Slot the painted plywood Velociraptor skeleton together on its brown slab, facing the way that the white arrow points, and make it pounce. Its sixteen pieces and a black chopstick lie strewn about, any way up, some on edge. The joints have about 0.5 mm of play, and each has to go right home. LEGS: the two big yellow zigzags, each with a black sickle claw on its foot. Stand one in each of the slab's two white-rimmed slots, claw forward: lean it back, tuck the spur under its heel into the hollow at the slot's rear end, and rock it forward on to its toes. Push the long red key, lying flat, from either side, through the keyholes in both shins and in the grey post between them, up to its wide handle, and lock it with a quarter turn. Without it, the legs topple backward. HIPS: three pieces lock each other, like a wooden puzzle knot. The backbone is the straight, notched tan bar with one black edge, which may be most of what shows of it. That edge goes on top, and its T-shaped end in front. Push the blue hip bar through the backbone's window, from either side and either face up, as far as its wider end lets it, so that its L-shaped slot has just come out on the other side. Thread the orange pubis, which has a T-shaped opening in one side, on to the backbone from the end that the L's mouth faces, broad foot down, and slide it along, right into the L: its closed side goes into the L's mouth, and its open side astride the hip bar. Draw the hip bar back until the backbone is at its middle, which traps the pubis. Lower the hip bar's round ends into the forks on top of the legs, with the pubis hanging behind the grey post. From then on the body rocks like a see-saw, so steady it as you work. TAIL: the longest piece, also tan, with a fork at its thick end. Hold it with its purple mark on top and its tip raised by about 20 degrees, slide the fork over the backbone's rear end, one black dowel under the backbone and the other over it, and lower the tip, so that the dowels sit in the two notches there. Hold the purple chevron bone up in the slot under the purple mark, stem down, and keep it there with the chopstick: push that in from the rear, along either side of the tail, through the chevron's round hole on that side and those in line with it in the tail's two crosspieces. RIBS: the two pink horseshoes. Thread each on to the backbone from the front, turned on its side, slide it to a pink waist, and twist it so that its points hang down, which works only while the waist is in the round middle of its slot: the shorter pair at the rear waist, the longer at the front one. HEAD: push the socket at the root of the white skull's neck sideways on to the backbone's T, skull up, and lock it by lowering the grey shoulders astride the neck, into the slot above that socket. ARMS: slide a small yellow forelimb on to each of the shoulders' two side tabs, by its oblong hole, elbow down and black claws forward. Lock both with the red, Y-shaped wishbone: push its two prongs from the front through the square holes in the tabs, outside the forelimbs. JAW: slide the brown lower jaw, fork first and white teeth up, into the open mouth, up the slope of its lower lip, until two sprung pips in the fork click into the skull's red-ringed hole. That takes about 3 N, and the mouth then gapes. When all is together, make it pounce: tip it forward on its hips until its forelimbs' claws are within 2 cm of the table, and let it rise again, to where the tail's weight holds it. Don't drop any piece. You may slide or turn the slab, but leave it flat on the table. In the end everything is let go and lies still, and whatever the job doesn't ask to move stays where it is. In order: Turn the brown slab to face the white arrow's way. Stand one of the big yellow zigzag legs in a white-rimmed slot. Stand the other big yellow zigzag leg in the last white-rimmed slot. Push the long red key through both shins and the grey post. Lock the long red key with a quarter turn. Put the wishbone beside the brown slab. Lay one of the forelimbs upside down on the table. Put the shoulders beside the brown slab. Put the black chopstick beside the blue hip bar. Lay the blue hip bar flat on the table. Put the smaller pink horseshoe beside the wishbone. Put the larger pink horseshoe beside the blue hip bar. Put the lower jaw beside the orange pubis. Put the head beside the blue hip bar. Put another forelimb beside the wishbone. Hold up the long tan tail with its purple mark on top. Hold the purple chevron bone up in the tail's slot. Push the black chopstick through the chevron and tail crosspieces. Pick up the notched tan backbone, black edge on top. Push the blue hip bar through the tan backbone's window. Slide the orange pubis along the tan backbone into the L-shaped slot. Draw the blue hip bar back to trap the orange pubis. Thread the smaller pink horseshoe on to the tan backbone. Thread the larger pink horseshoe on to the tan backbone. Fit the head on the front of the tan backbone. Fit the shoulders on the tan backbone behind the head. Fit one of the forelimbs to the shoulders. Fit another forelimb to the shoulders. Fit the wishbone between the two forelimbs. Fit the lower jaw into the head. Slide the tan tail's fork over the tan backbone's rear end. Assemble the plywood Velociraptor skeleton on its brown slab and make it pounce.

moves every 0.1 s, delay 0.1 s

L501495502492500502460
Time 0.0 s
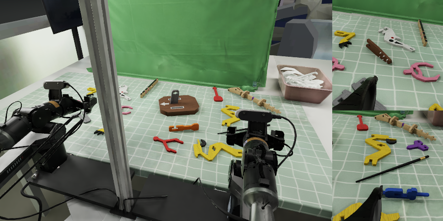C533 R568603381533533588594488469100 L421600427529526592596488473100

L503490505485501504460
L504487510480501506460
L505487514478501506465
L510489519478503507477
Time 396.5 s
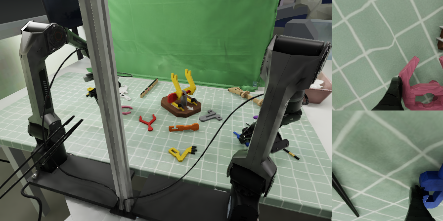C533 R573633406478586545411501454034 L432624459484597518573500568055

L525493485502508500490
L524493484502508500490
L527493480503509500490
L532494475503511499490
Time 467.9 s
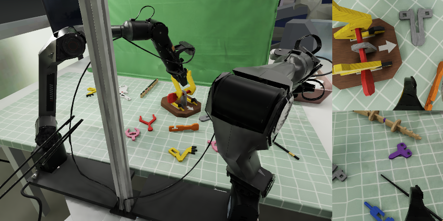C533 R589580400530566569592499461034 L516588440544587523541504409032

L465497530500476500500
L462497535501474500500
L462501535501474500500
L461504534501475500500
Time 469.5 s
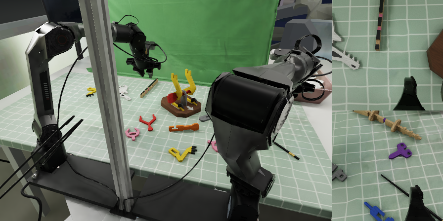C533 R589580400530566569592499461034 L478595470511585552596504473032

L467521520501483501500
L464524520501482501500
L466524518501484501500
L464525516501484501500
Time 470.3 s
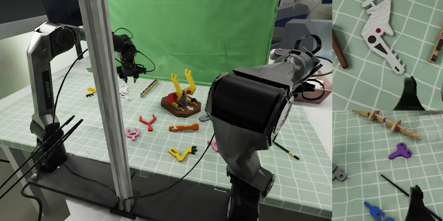C533 R589580400530566569592499461034 L457605480493583555600503509032

L462524510502484501500
L460525509502484501500
L460524507501484501500
L461524506501484501500
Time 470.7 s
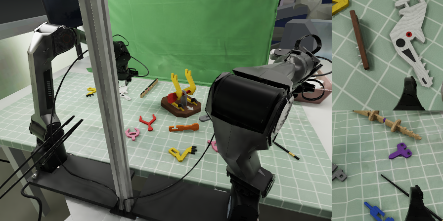C533 R589580400530566569592499461034 L446611483483582555596501527032

L472518504500489501500
L476516502500491501500
L479515501500492501500
L478515500500492501500
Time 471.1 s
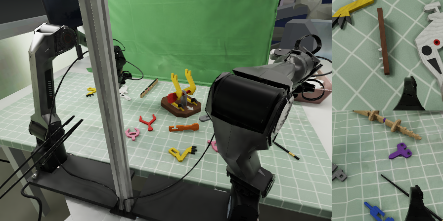C533 R589580400530566569592499461034 L437615484477581554592500539032

L480514500500493501500
L482513500500494501500
L484512500500495501500
L485512500499496502500
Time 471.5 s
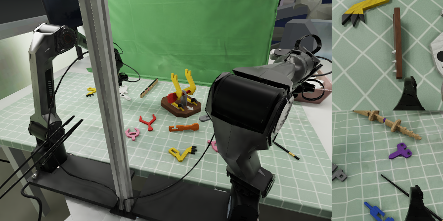C533 R589580400530566569592499461034 L433618484474580554589498546032

L486511500499496502500
L486511500499496502500
L487511500499497502500
L490509500499498502500
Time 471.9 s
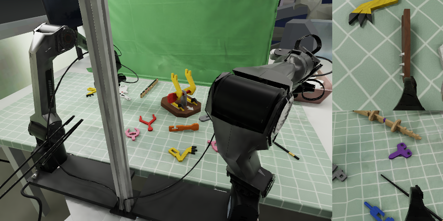C533 R589580400530566569592499461034 L430619484472580553587497549032

L492508499
L494507499
L494507499498499502500
L494507499498499502500
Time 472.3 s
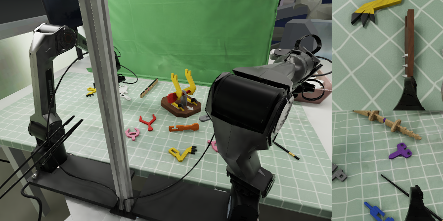C533 R589580400530566569592499461034 L429620484472580553587497550032

L494507499
L495505500
L497503500
L498502500
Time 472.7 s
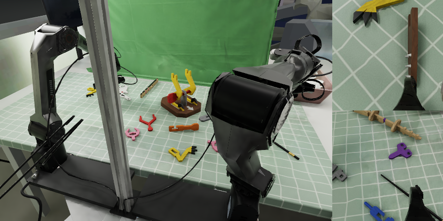C533 R589580400530566569592499461034 L428621484471580552586498551032

hold
hold
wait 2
L495499507497500499500
L492498513495500498500
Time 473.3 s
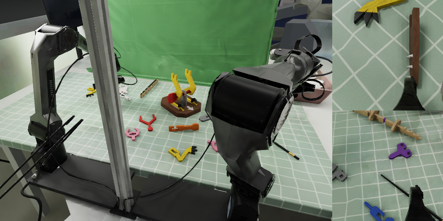C533 R589580400530566569592499461034 L428622484471580552586499551032

L490496516494500497500
L495496511496500497500
L496496509497500497500
L497497508497500497500
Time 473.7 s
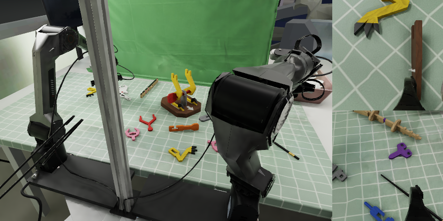C533 R589580400530566569592499461034 L425621488473584548587500550032

L497496509497499497500
L497496508497500497500
L497496507498500497500
L497496507498500497500
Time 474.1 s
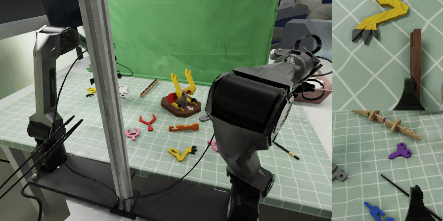C533 R589580400530566569592499461034 L424621491475586545587499549032

L497496507498499497500
L499496505
L500497502
L501498501
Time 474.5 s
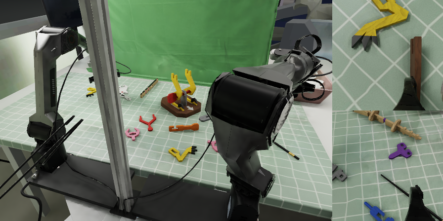C533 R589580400530566569592499461034 L422620493477587544587499549032

L501498501
L501498501
hold
hold
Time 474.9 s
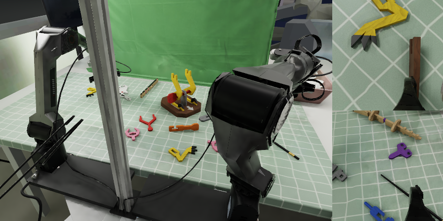C533 R589580400530566569592499461034 L423620493477587543587498550032

hold
hold
L498509504
L496516507
L496515507
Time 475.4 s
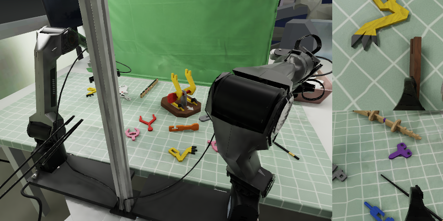C533 R589580400530566569592499461034 L422621493477588542586499550032

L496514508500501500500
L497511509
L497510509
L498509508
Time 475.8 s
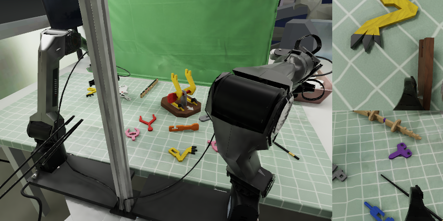C533 R589580400530566569592499461034 L420627495476589540586500551032

L499505507
L500505506
L500505506
L500506506
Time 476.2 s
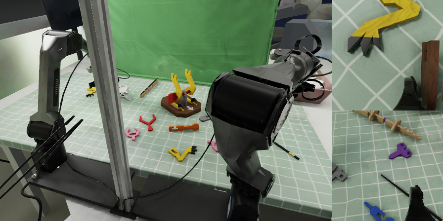C533 R589580400530566569592499461034 L420629496477589540586500550032

L500507506
L500505505
L500502504
L501500503
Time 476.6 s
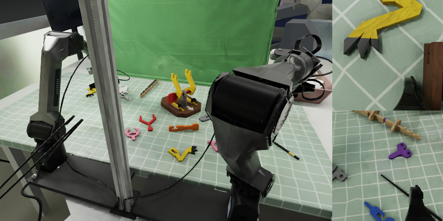C533 R589580400530566569592499461034 L419631496476588540586500550032

L501499503
L501499503
L501499503
L501499502
hold
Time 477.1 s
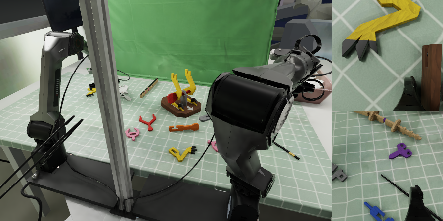C533 R589580400530566569592499461034 L420631497477588541587499550032

hold
hold
hold
hold
L500501499500500500468
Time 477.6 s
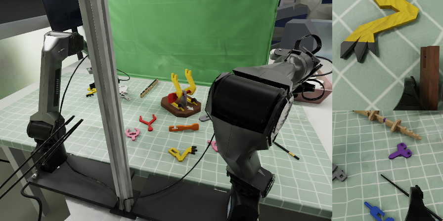C533 R589580400530566569592499461034 L420631497477588542587499550032

L500501499500500500468
L500500499500500500482
L500500500500500500493
L500500499500500500493
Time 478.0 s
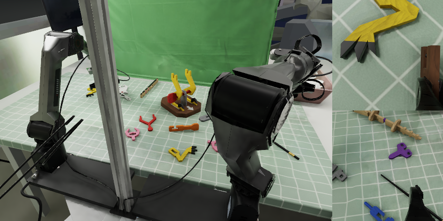C533 R589580400530566569592499461034 L420631497477588542587499550007

L500500499500500500493
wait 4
R485500506498496502510 L500490500
R471501513496492503510 L500480500
R464501515495489503506 L501474500
R462500514494489503500 L505473505502505501493
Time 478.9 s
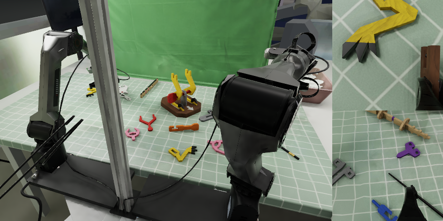C533 R584580403525567570594500466043 L420629497477588542587499549007

R460500513494488502500 L510477509504510502493
R461501511494489502500 L512481511505512503493
R461500509494489501500 L516482513506514504493
R459499508494489500500 L519482514507517504493
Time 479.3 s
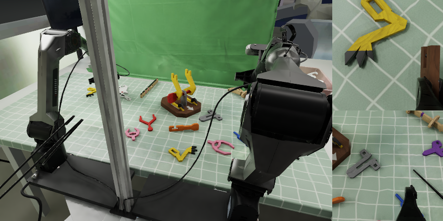C533 R570579407514571569598501480043 L421624498478587545590500543007

R461498507494490500500 L519483514507517504493
R461497506495491499500 L519482513507517504493
R460496504496491498500 L519483512507517505493
R462495504497492498500 L519484511506517505493
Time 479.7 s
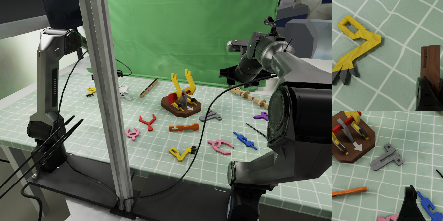C533 R556577409505573568600500492043 L426620502483583554596502527007

R463493502499493498500 L520484510506517505493
R462491502500493498500 L521483509507517505493
R464490501501494498500 L521483509507516505493
R463488500502494498500 L522482508507517505493
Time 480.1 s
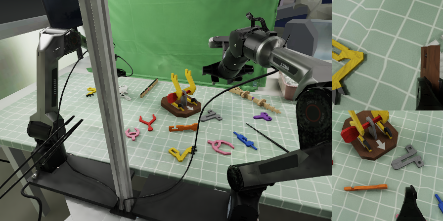C533 R543574410499573568600499503043 L431617504489579560599507510007

R463486499503494499500 L523482508507517506493
R464486498504494499500 L522483507507517506493
R465485497505495500500 L523483506507517506493
R464483496506495500500 L524482505508517505493
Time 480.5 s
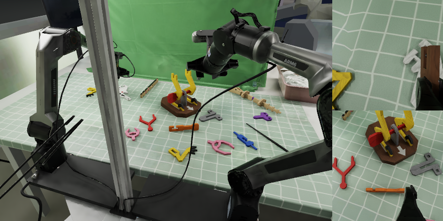C533 R530569409493570571599499511043 L437614506495575566599513493007

R466483496506496501500 L523482504507516505493
R479489498504498500500 L527480504508518506493
R492495500 L530479503509521507493
L534477502510523508493
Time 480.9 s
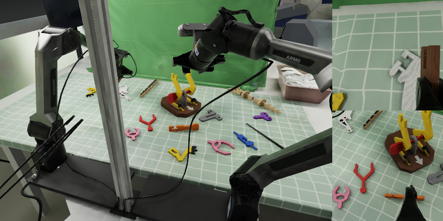C533 R520564407487566574599501516043 L443610507503570571595519477007

R500501502 L536477500511524508493
R500501502 L537477498511524508493
R500501502 L537477496511524508493
L537477495511523508493
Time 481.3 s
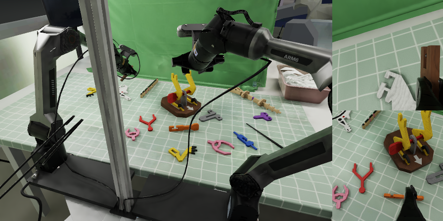C533 R520565408489566574599499516043 L454605507516564575584531456007

L536478493511523508493
L536478491511523508493
L536477490512523508493
L536477489513523507493
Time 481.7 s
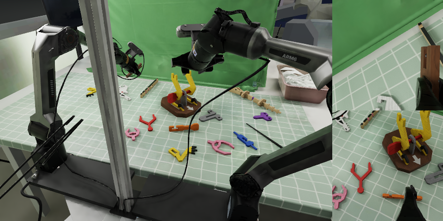C533 R520565408490566574599498516043 L464600504529558576567544440007

L536476487513522506493
L535476486513521507493
L535476485514521507493
L534475484515521507493
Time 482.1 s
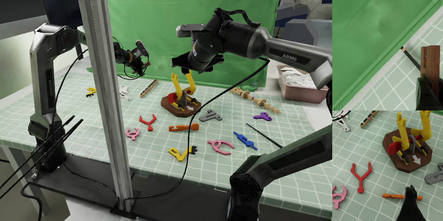C533 R520565408490566574599498516043 L474595500542552574548556433007

L533476483516521507493
L533475481516521506493
L532474480517520505493
L531474478516519504493
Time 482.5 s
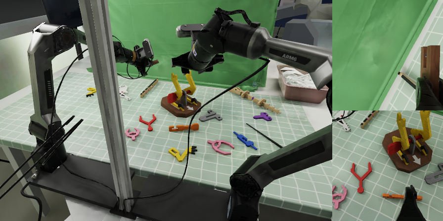C533 R520565408490566574599498516043 L484590495555545570526571434007

L531474478517519504493
L530475476516519504493
L530475474517520504493
L529476472517520504493
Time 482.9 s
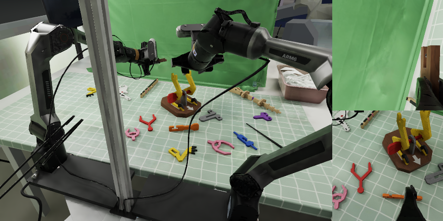C533 R520565408490566574599498516043 L493584488567538564508582443007

L529477470518520504493
L527478468518520504493
L526478467518520503493
L525479465518519503493
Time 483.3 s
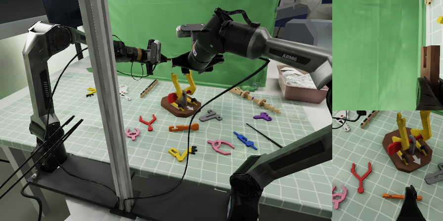C533 R520565408490566574599498516043 L501579479578532554492591459007

L524480464518519503493
L523481463518520503493
L521481462517520502493
L520482461517520502493
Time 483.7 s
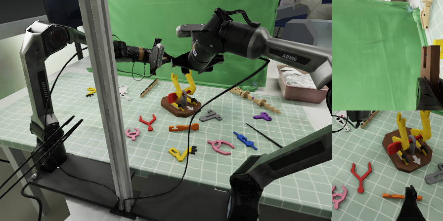C533 R520565408490566574599498516043 L508575468587527542480596479007

L518483459518519501493
L517484458518519501493
L515485458518520501493
L513485457518520500493
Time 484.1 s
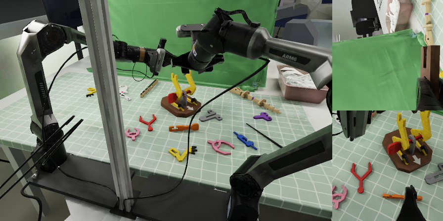C533 R520565408490566574599498516043 L513572455593523527475597502007

L511486457518520500493
L510487456518520499493
L509488455518520499493
L506489458517518498493
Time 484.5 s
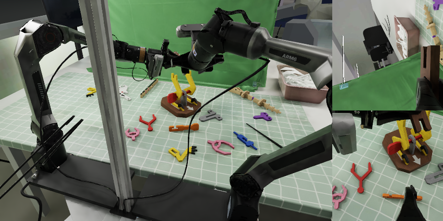C533 R520565408490566574599498516043 L516569442597521510477594525007

L504490463515516498493
L503491469512513498493
L502492479508509498493
L501493483506507498493
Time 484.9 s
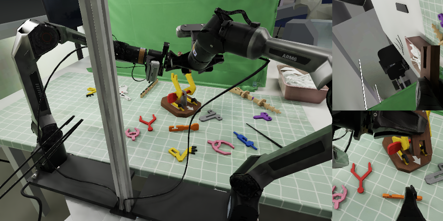C533 R520565408490566574599498516043 L517568431598521496483589542007

L501493485506507498493
L501493485506506498493
L501493485505506498493
L501493487505505498493
